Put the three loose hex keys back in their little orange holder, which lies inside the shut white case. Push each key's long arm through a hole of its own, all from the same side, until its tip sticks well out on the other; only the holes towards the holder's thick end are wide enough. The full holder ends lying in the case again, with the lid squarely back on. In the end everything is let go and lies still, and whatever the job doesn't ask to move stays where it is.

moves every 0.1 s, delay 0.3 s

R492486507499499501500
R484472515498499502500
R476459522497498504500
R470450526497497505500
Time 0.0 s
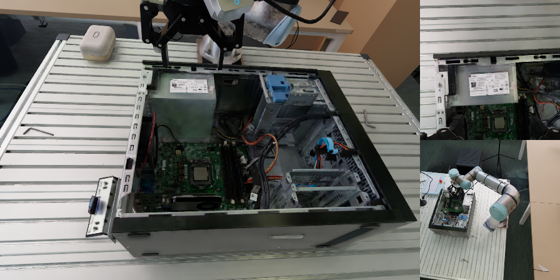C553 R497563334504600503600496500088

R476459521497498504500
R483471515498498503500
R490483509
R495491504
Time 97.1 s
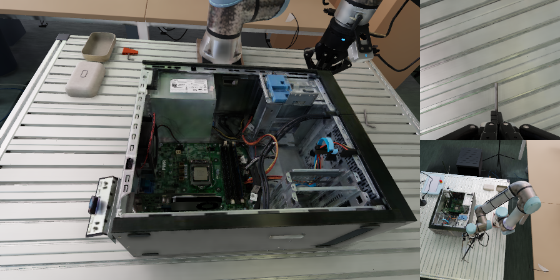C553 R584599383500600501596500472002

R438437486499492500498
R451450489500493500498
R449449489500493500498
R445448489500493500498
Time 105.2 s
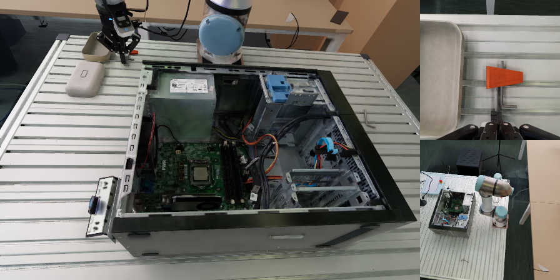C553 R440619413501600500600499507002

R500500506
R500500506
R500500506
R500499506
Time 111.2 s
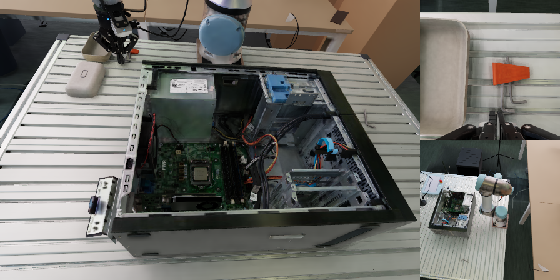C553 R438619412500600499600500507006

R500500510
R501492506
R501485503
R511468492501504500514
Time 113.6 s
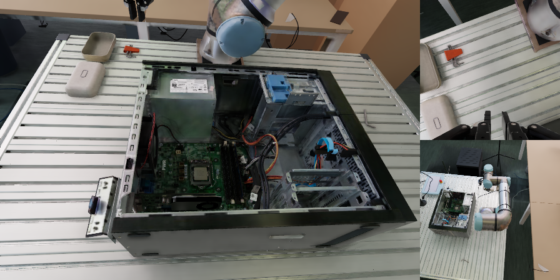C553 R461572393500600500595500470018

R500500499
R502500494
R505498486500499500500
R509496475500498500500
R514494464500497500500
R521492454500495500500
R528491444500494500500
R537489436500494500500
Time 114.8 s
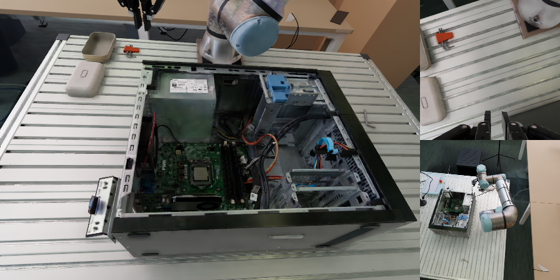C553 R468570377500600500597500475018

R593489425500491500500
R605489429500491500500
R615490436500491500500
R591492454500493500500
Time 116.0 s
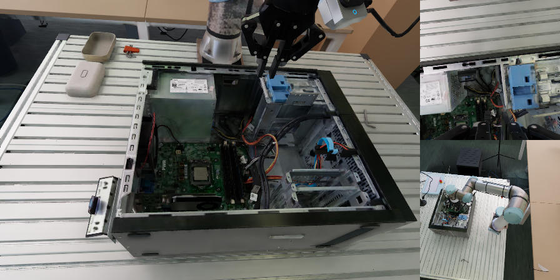C553 R534563337500600500600500495018

R601498517500494500500
R594499521500495500500
R582499522500495500500
R566499521500496500500
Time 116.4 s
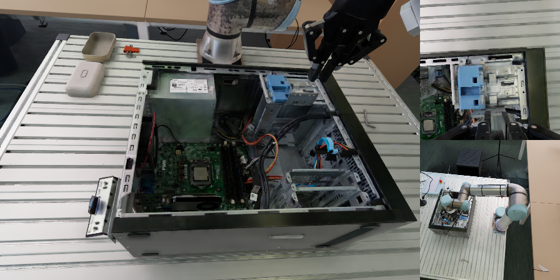C553 R559563337500600500600500500018

R548499516
R530499511
R517500507
R509500503
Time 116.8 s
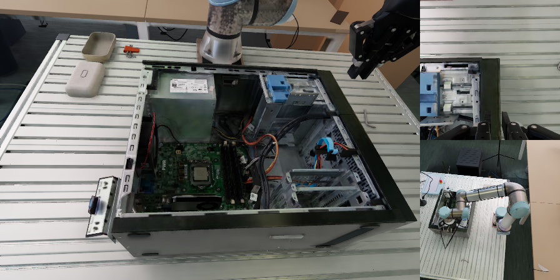C553 R579563342500600500600500504018

R504500502
R502500501
hold
hold
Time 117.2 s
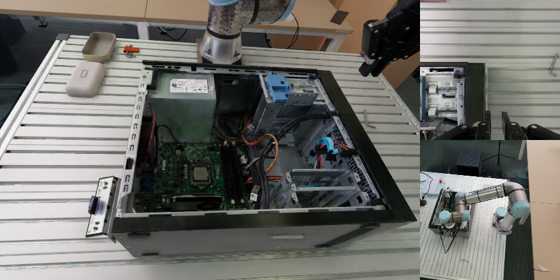C553 R584562344500600501600500506018

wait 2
R504503499
R514512498500503500500
R530527497500507500500
R548544498500511500500
R565562503500514500500
R578577511500517500500
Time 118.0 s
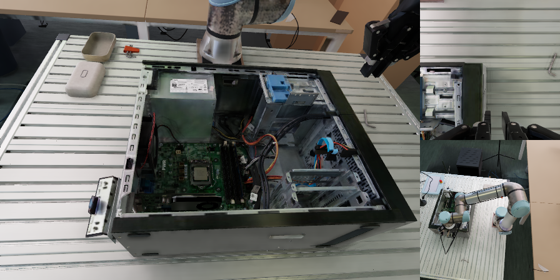C553 R586563344500600500600500505018

R587588521500519500500
R568570520500515500500
R568573528500515500500
R565573534500515500500
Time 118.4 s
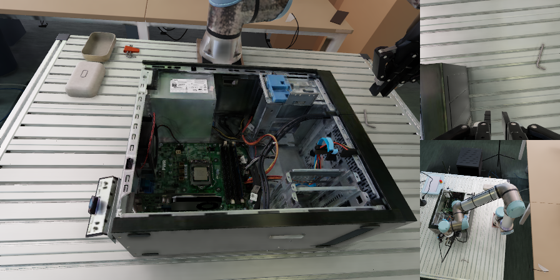C553 R600576344500600500600500494018

R563575539500515500500
R556570540501514500500
R543556534501511500500
R528538524501507500500
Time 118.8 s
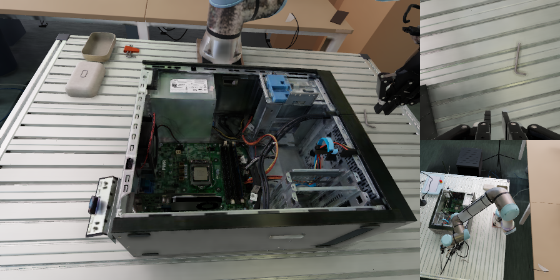C553 R618594350500600500598500481018

R515523515500504500500
R507512509
R503506505
R500504503
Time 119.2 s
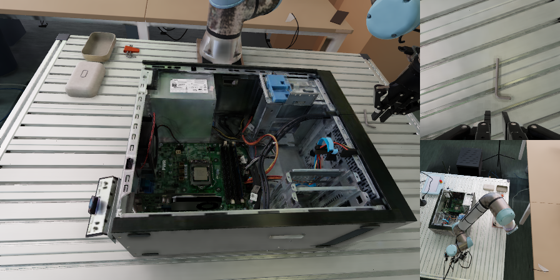C553 R629608358501600500596499471018

R499502502
R499502501
hold
hold
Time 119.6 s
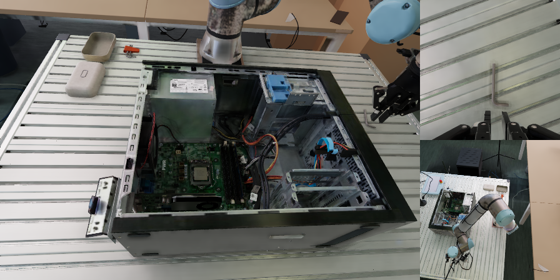C553 R631610359501600500595499470018

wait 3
R501502503
R502505506
R502508508
R503509509
R503509509
R503509509500501500500
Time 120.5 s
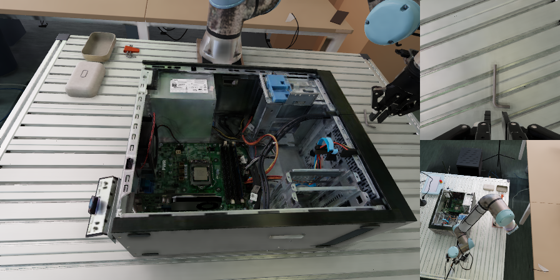C553 R631611360500600500595500470018

R503508509
R502508508
R502507507
R502506506
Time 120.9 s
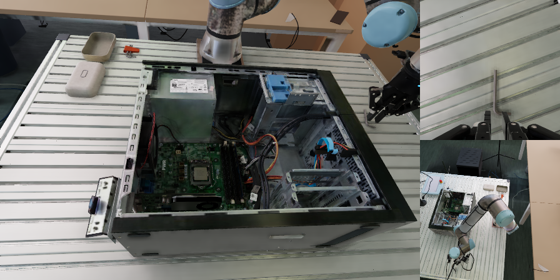C553 R631613362500600500595500470018

R502506506
R502505505
R501505505
R501504504
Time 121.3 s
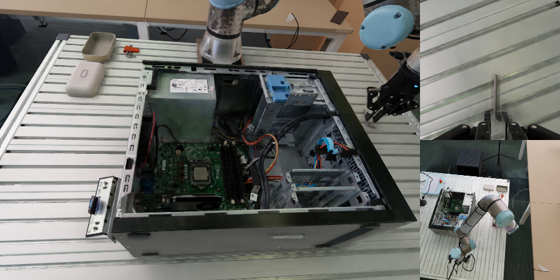C553 R632615364500600500595500469018

R501504504
R501503504
R501502503
R501503502
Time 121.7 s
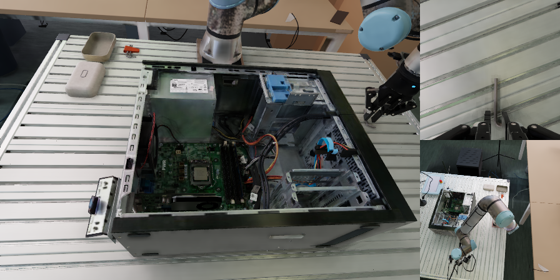C553 R632616365500600500595500469018

R501503501
R501504501
R500504501
R500504500
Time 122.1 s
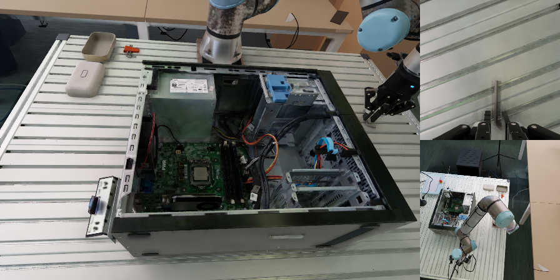C553 R632617366500600500595500469018

R500504500
R500504500
R500504500
R500503500
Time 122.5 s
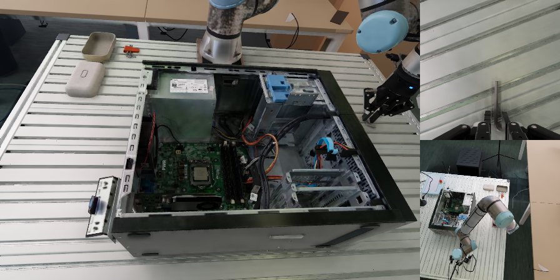C553 R632617366500600500595500469018

R500502500
hold
hold
hold
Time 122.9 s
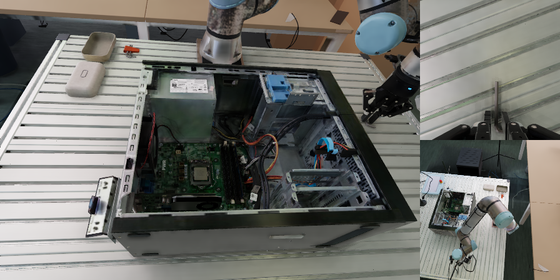C553 R632618366500600500595500469018

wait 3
R500500500500501500482
R500500500500501500482
R500500500500501500482
hold
R500500500500500500490
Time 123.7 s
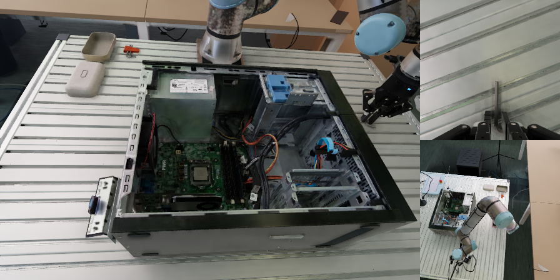C553 R632619366500600500595500469018

hold
hold
hold
hold
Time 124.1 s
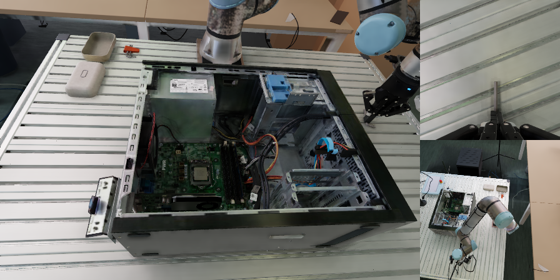C553 R632619366500600500595500469003

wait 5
R500493500
R500486500
R487468503500497500497
R474452506500493500497
R461440508500490500497
R451433511500488500497
R447430512500487500497
R445428513500487500497
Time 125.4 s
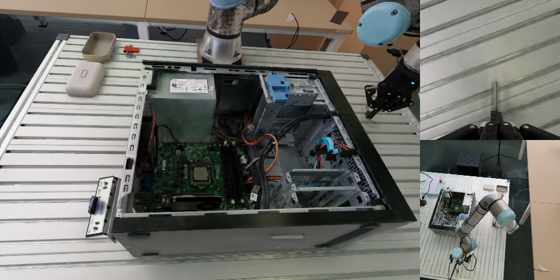C553 R630612367500600500596500471003

R458445510500490500497
R457445511500490500497
R456444511500490500497
R451438512500489500497
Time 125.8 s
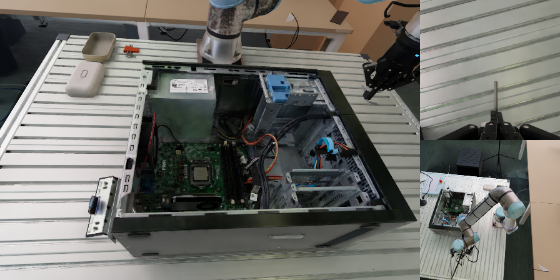C553 R618596369500600500598500481003

R447433513500488500497
R445430514500487500497
R444428513499487500497
R458444510499490500497
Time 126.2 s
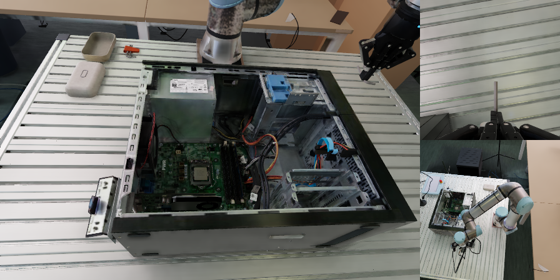C553 R607583372500600500599500490003

R471461507499493500497
R483477504499496500497
R492488502
R496493501
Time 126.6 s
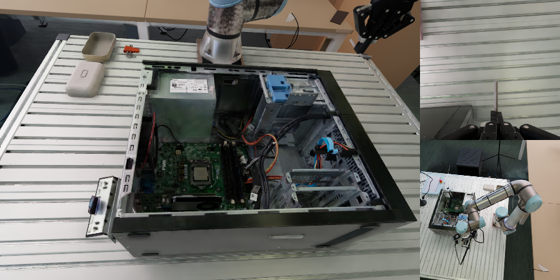C553 R594567375500600500600500500003

R498496500
R499497500
R500499499
hold
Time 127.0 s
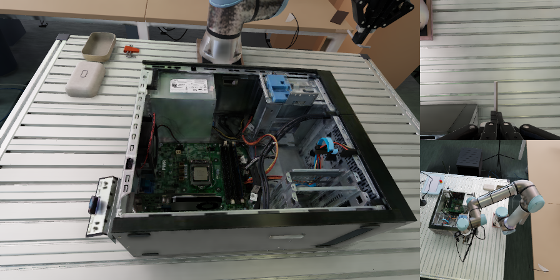C553 R591563375500600500600500503003

hold
hold
R499501498
R494501493
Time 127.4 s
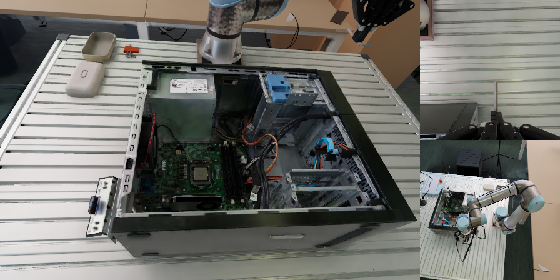C553 R591562375500600499600500503003

R485501484501501500497
R474501474501502500497
R462500465501503500497
R449500457500504500497
R435500450500505500497
R421499447500505500497
